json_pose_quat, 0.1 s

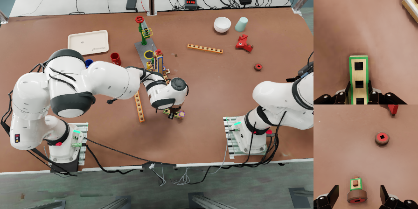R 226 -764 109, 43 32 -85, 54 -84 -5, 76. L 111 -99 15, 0 0 -100, 92 -39 0, 31. Camera -257 11 1030, 39 -1 -92, -5 -100 -1
{"right": {"position": [0.226, -0.764, 0.109], "rotation": [0.100, -0.924, -0.263, -0.259], "gripper": 0.076}, "left": {"position": [0.111, -0.099, 0.015], "rotation": [0.001, 0.835, 0.550, 0.002], "gripper": 0.031}}

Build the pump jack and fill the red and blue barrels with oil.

{"right": {"position": [0.203, -0.772, 0.094], "rotation": [0.097, -0.916, -0.307, -0.241]}, "left": {"rotation": [-0.001, 0.835, 0.550, 0.001], "gripper": 0.000}}
